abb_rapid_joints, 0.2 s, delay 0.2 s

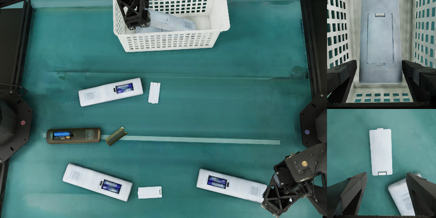R joints 30 -6 48 19 54 -124, -162 -292 46, -20 -21 -96, -78 63 2, 40. L joints 40 21 -2 -14 55 43, 293 56 107, 2 -34 -94, -100 -7 0, 49. Camera -164 3 809, 26 0 -96, 1 -100 0
T_ROB_R: MoveAbsJ [30.4,-5.8,48.5,19.2,53.6,-124.1], vmax, fine, tool0;
T_ROB_R: g_MoveTo 39.5;
T_ROB_L: MoveAbsJ [40.2,21.4,-1.6,-13.9,54.8,42.6], vmax, fine, tool0;
T_ROB_L: g_MoveTo 48.9;

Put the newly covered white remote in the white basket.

T_ROB_R: MoveAbsJ [31.1,-4.2,48.2,19.1,54.3,-124.8], vmax, fine, tool0;
T_ROB_R: g_MoveTo 39.6;
T_ROB_L: MoveAbsJ [39.3,24.9,-4.6,-9.5,58.7,38.8], vmax, fine, tool0;
T_ROB_L: g_MoveTo 32.8;
